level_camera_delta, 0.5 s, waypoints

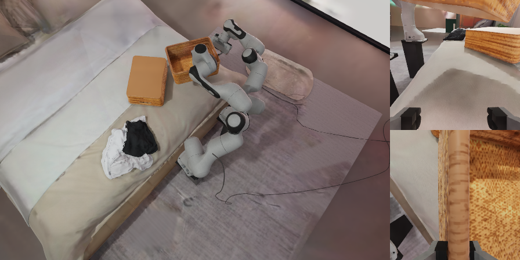R 22 1208 914, -4 98 21, -27 -21 94, 13. L 176 1428 1263, -55 46 -70, -80 -5 59, 64. Camera 2010, 0 94 35, 100 0 0

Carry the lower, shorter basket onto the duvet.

R540680502501502503487 L500500500500500500502
